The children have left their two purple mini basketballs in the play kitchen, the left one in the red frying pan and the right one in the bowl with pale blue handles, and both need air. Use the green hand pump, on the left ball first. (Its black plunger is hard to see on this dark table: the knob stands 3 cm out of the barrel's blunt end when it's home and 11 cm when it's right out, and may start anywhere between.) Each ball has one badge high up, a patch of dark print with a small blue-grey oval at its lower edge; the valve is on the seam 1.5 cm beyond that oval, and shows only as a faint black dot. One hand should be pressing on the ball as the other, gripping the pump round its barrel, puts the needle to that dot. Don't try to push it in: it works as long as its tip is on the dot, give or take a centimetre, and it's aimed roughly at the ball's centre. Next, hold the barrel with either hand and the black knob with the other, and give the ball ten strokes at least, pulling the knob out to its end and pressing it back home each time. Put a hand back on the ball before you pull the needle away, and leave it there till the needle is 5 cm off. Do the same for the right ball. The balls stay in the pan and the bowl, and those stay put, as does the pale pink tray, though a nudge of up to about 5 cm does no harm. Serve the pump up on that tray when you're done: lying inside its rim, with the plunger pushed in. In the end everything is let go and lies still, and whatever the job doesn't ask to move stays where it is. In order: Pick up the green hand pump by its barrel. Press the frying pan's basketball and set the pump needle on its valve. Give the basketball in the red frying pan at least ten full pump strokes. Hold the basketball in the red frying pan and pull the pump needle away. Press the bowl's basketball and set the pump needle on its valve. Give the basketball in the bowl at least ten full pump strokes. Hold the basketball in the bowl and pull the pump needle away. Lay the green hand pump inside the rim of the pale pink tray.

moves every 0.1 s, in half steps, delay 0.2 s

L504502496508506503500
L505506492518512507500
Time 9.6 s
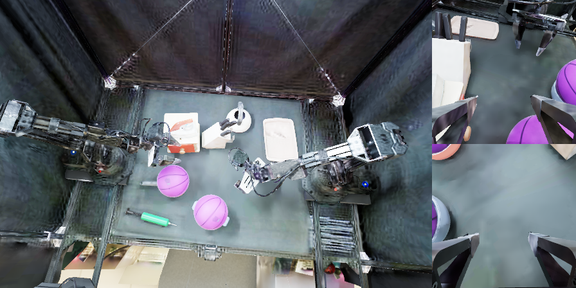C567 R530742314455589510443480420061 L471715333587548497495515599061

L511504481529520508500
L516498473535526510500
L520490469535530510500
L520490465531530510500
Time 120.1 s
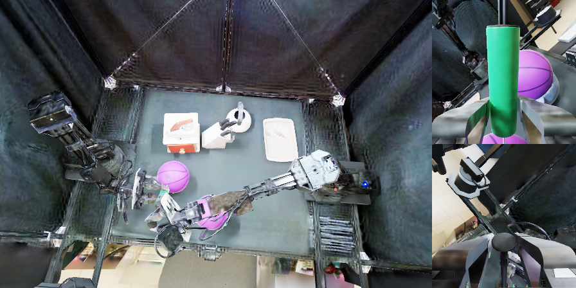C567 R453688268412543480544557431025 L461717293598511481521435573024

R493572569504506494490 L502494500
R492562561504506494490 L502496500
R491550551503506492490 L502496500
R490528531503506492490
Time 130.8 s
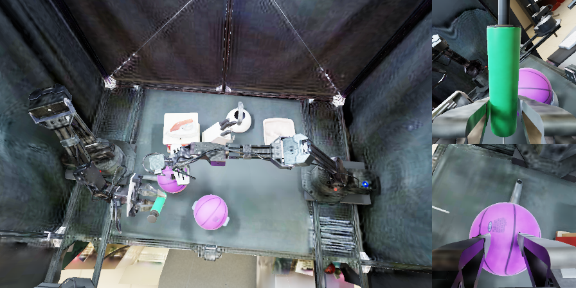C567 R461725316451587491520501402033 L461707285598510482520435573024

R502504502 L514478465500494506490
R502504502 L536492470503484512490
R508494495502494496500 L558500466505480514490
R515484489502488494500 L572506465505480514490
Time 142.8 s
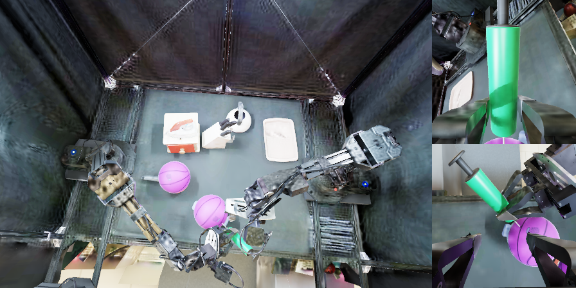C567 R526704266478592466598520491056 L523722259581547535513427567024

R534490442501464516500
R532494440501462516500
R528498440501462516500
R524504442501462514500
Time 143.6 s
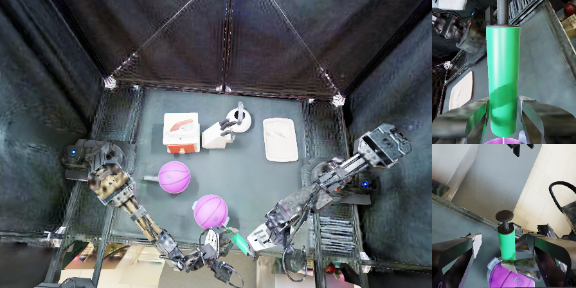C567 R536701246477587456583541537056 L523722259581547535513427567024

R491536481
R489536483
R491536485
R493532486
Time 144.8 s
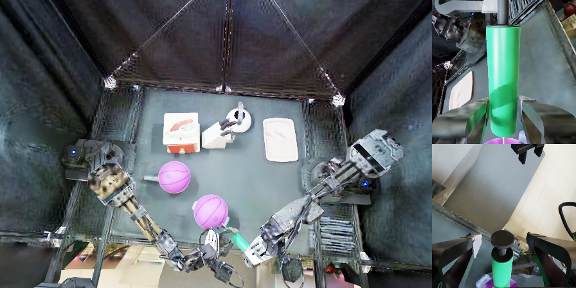C567 R534709240479587455581541541056 L523722259581547535513427567024

R500514496
R500514498
R498510498
R500506500
hold
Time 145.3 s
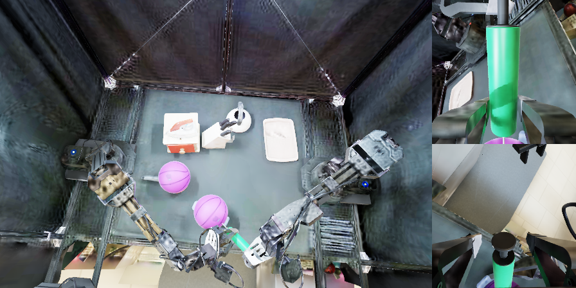C567 R534711239480587456582540542056 L523722259581547535513427567024

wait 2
R502500498500502500494
R502498496500502500494
R504498496500500500460
R502498498500500500460
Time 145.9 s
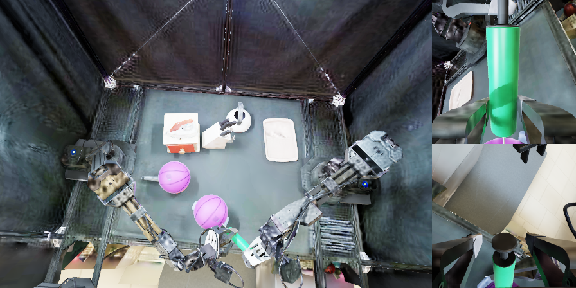C567 R534711239480587456582540541051 L523722259581547535513427567024

R500498500500500500463
R500498500500500500477
R500498500500500500477
R500498500500500500477
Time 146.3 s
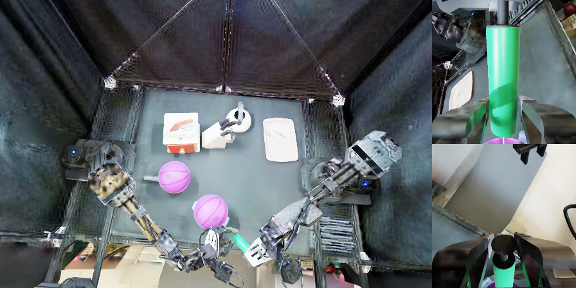C567 R534711239480587456582540541024 L523722259581547535513427567024

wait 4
R517486483
R532474466
R549462449
R560452438
R556454442
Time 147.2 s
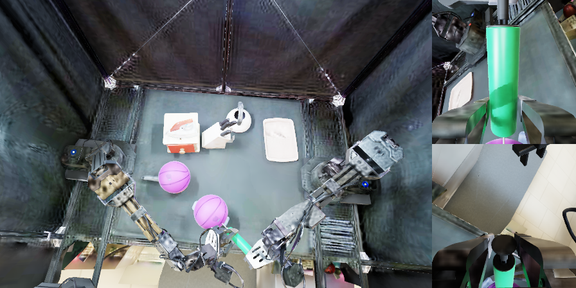C567 R537709236479588457582539540024 L524722259581547535513427567024

R556454442 L500502500
R556452442
R543466457
R528478474
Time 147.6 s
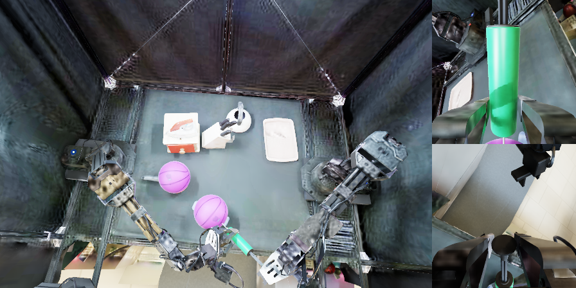C567 R545702227479588457582540541024 L524722259581547535513427567024

R499504508
R480518525
R463532543
R450544559
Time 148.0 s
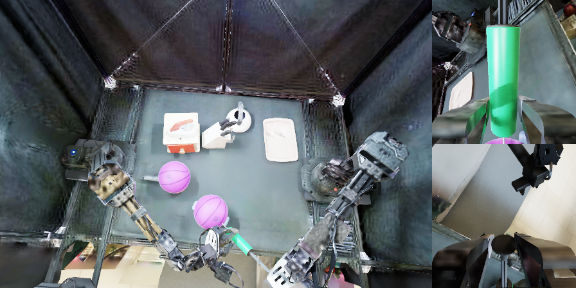C567 R546702225480587456582540542024 L523722259581547535513427567024

R442548566 L504498500
R438548568 L504498500
R438552568
R453538551
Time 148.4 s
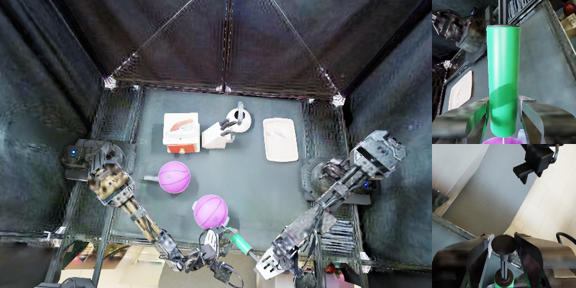C567 R540707232481587455581540542024 L523722259581547536513427567024

R474524532
R487512517
R506494496
R525480478
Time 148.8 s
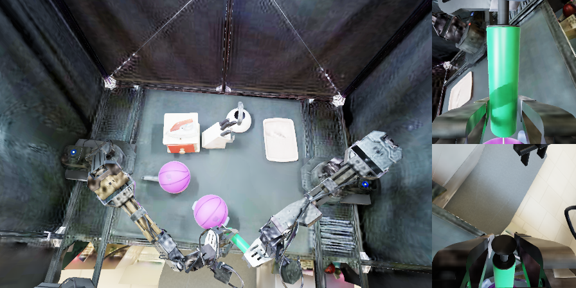C567 R534711238481587455582540542024 L523722259581547535513427567024

R541466461
R554454444
R560450436
R562448436
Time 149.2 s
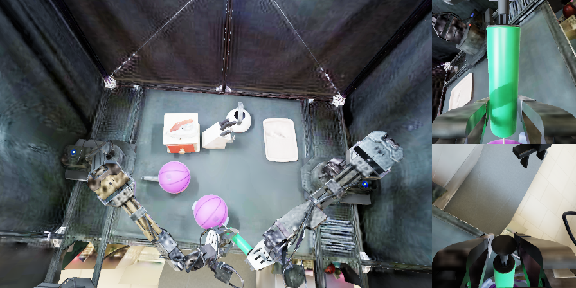C567 R538708234479588457582539541024 L524722259581547535513427567024

R562446438
R547460453
R528476472
R515488487 L498502496
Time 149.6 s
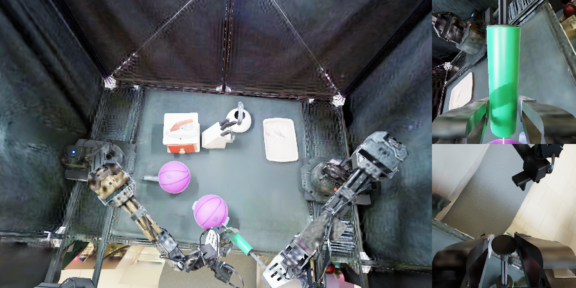C567 R546701225479588457582539541024 L524722259581547535513427567024

R495504508 L498504498
R478518526
R461532545
R448542560
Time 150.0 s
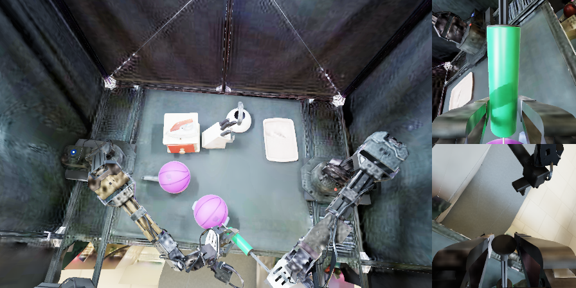C567 R547702225480587456582540542024 L523722259581547535513427567024

R442546566
R440550566
R438550568
R453538551
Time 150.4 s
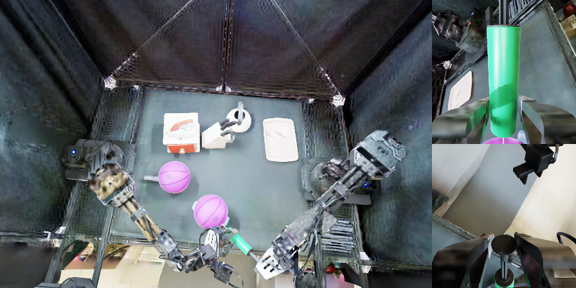C567 R539708234481587455581540542024 L523722259581547535513427568024

R472524532
R485512517
R508496497
R525480478
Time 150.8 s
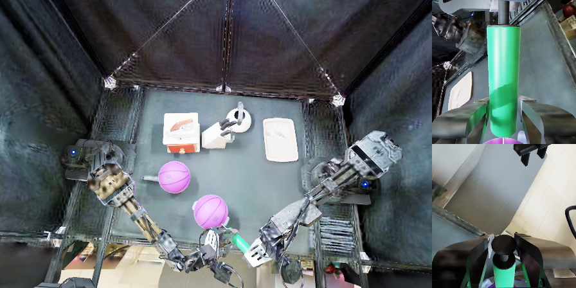C567 R534711238481587455582540542024 L523722259581547535513427568024

R539466459
R551454446
R554452442
R543462455
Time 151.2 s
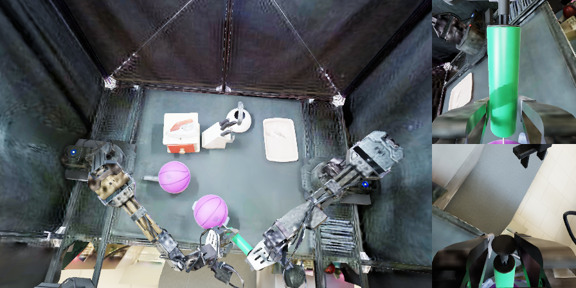C567 R537709236480588457583539541024 L524722259581547535513427567024

R536468464
R532470466
R532472468
R528472472
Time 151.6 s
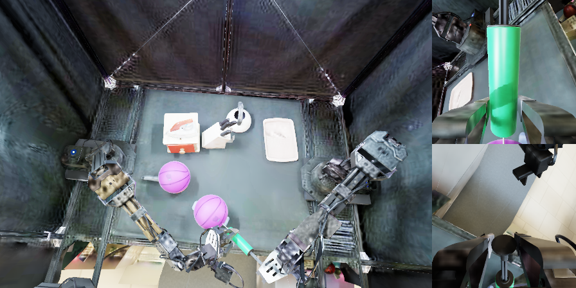C567 R543704229480588457582539541024 L524722259581547535513427567024

R526476474
R522478476
R521480481
R513488489
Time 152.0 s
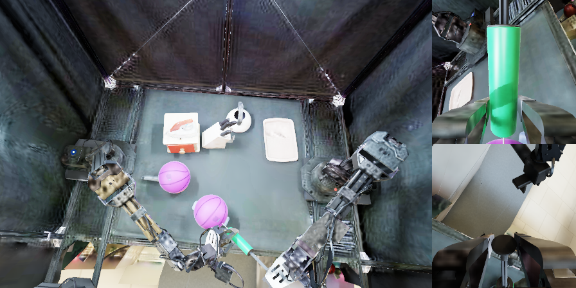C567 R546702226480588457582539541024 L524722259581547535513427567024

R506492496
R504494498
R502494498
R504494498
R504494498
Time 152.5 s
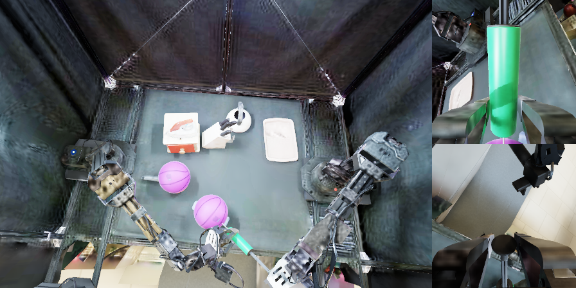C567 R547701225480588457582539541024 L524722259581547535513427567024

R504494498
R504494498
R504494498
R504494500
R504496498
R504494498
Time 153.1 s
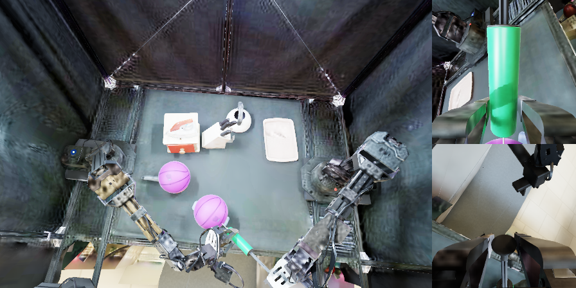C567 R547701225480588457582539541024 L524722259581547535513427567024

R504496500
R502496500
R502496498
R502496498
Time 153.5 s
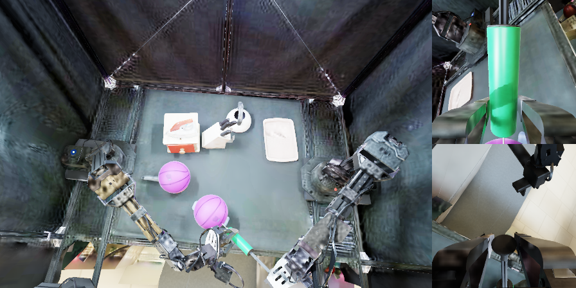C567 R547701225480588456582539541024 L524722259581547535513427568024

R485510515 L502498500
R470522534 L502498496
R453538551 L502498496
R438548566 L504496496
R433552571506506502490 L506494498
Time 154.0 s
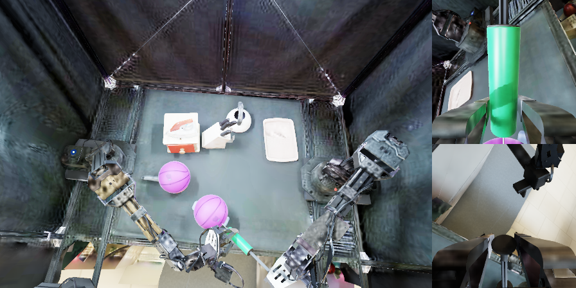C567 R547702226481587454581540542024 L523722259581547536513427568024

R429554573506506502490 L506494496
R425560575506506502490 L504496498
R438550562506506500490 L504496498
R457536543506506500490
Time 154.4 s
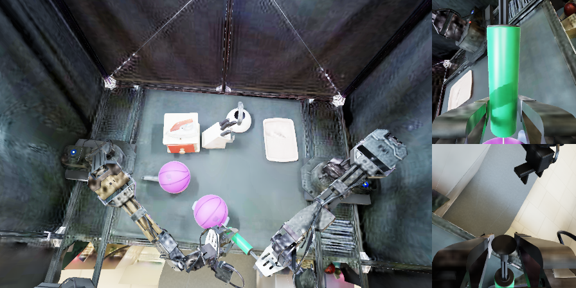C567 R539708235481586453581541542024 L523722259581547536513428568024

R489508511506506500490
R509494489506504500490 L500502502
R526478472506504500490
R539464455 L496502502
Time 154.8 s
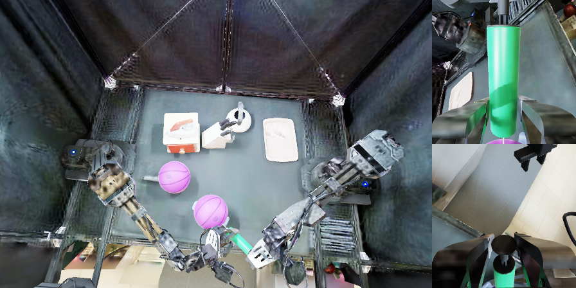C567 R537710237480587454582540541024 L524722259581546535513427567024

R545460449 L496504500
R545460449 L496504500
R543460449 L496504500
R528474466 L496504500
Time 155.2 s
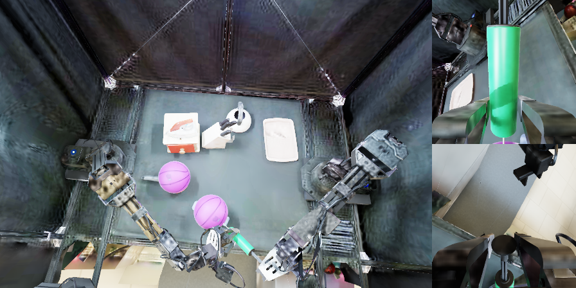C567 R545703228480587455582540541024 L525721259581546535513427567024

R511488483 L496504500
R503496492 L496504502
R487510509 L496504502
R470526526 L496504502
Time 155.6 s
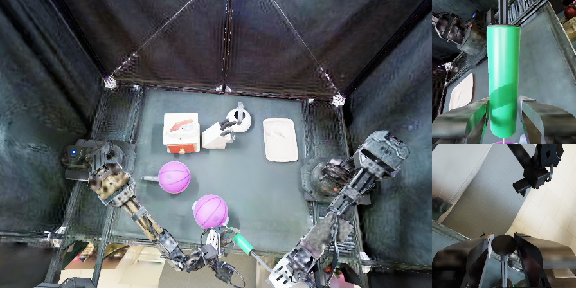C567 R548701226480588456582539541024 L525721259582546535512427567024

R455540543 L496502502
R442548560
R431552571504504502490 L504494500
R425558577506506502490 L506492500
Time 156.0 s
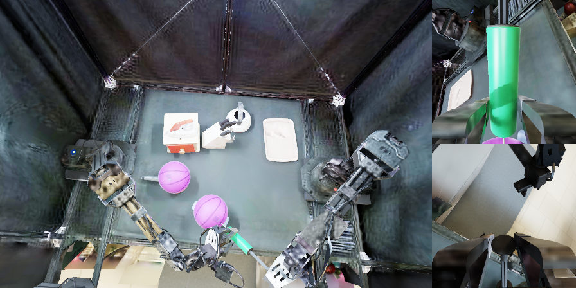C567 R545704228482586453581540542024 L523723259580547536513427568024

R421560581506506502490 L504494500
R434548565506506502490 L504494498
R453534547506506502490 L502494500
R468524532506506502490 L502496500
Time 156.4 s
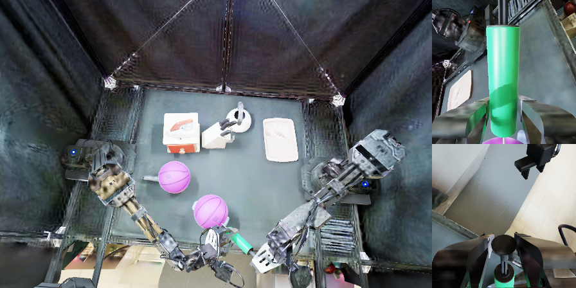C567 R537710236482586453581540542024 L523723259581547536512427568024

R489506511506504502490 L502496500
R505492492506504502490 L502496500
R522478474506504502490 L500496500
R537464457
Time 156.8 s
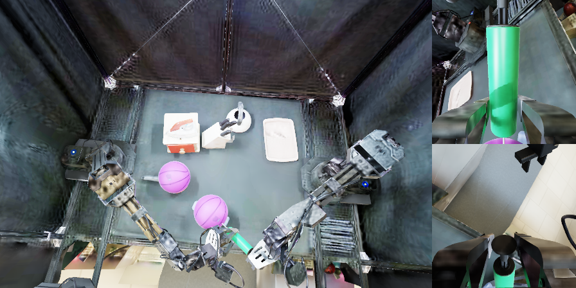C567 R537710237481587455582540542024 L524722259581547535513427567024

R543458451
R543456449
R543458449
R528470466
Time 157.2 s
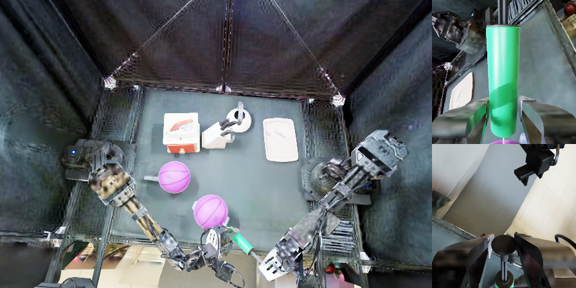C567 R545704228480587456582540541024 L524722259581547535513427567024

R509484485
R505492490 L498504498
R488510507 L498506498
R472524526 L498506500
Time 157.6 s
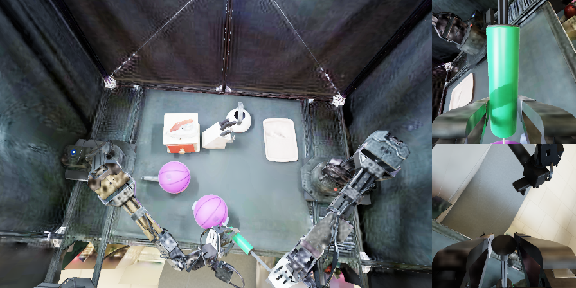C567 R547701226479588457582540541024 L524721259582546535513427567024

R457538543 L500506502
R446548558 L504504502
R438554564504504500490 L506500502
R446546556506506500490 L504500500
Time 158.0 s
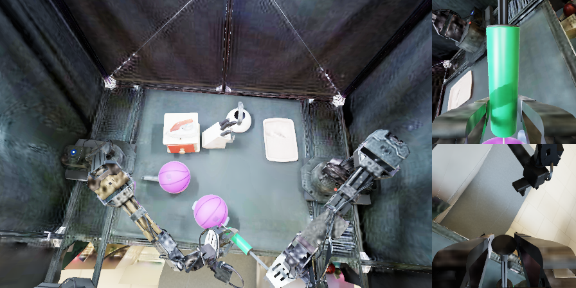C567 R545703228480586453581541542024 L523722259581547536513428568024

R449542552506506500490 L504500500
R451542549506506500490
R451542547506506500490
R455540545506506500490
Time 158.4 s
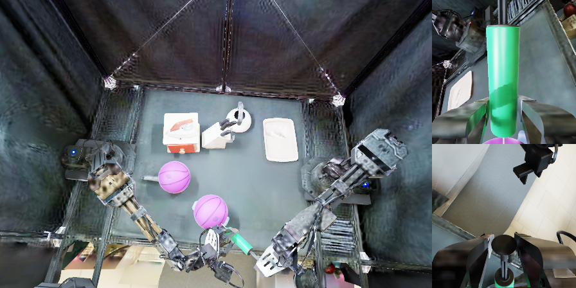C567 R541706233481586453581541542024 L523722259581547535512428568024

R459536541506506500490
R462534539506504500490
R466532534506504500490
R474526528506506500490
